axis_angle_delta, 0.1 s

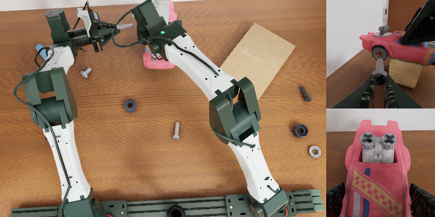R 552 19 143, 70 -5 -71, -6 -100 2, 89. L 583 169 113, 28 -96 -7, -96 -28 1, 18. Camera 16 28 886, 33 -1 -94, -5 -100 -1

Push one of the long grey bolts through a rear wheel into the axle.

right position: 0.3 0.2 -0.9; rotation: 0.28 0.82 -0.50 0.9; gripper: 8.8
left position: 0.0 0.0 0.0; gripper: 0.4
